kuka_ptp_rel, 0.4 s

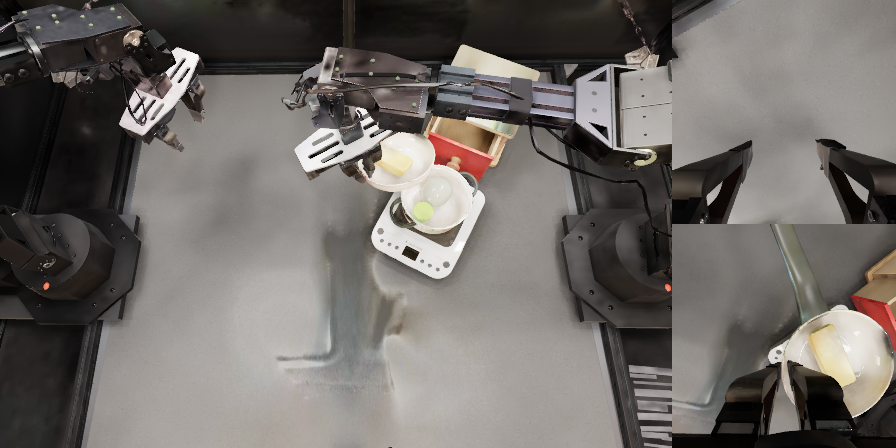R joints -11 28 -27 -3 99 53, 101 -22 164, -1 -17 -99, 44 -88 15, 5. L joints 42 -13 31 2 72 -113, 189 260 140, 0 -1 -100, 91 -42 0, 51. Camera -202 1 766, 35 3 -94, 1 -100 -3

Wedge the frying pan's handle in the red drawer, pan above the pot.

R: PTP_REL {A1 -4.33, A2 -0.76, A3 -0.08, A4 6.08, A5 5.37, A6 11.45}
R: GRIP(0.0)
L: GRIP(51.4)
